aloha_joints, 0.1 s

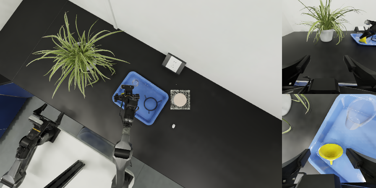R joints 23 143 -123 22 60 -16, 484 -17 52, 17 39 -90, 54 -81 -25, 93. L joints 5 -1 3 -2 23 5, 174 303 130, 95 7 -30, 6 -100 -5, 97. Camera 441 -170 1126, 10 6 -99, 52 -85 0
[0.095, -0.026, 0.056, -0.038, 0.395, 0.081, 1.00, 0.395, 2.488, -2.142, 0.381, 1.051, -0.276, 0.96]

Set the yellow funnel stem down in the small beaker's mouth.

[0.095, -0.026, 0.056, -0.038, 0.395, 0.081, 1.00, 0.399, 2.512, -2.157, 0.364, 1.030, -0.264, 0.95]
